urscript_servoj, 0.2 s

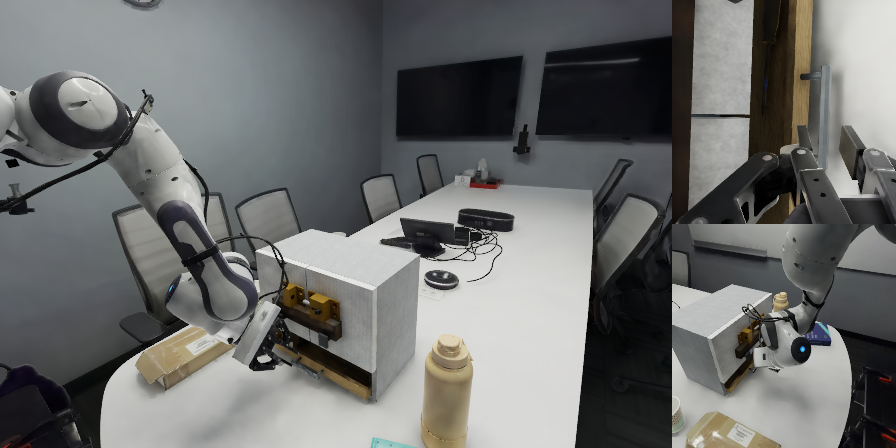R joints 13 50 -19 -112 -138 160 62, 593 -109 87, 54 -42 -73, -78 8 -62, 29. Camera 64 -586 664, 81 50 -30, 51 -86 -3
servoj([0.2214, 0.8805, -0.3305, -1.9573, -2.4015, 2.7861, 1.0743])
rq_move(172)

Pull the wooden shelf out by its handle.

servoj([0.1991, 0.9319, -0.3166, -1.9072, -2.3701, 2.8009, 1.0671])
rq_move(174)
